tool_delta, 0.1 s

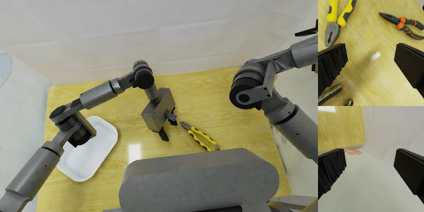R 426 467 375, -5 84 54, -6 -54 84, 72. L 41 753 200, 33 84 -44, -46 -26 -85, 72. Camera 824, 0 93 38, 100 0 0

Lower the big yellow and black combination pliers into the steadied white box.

R500500500500500500500 L529483515502503515499
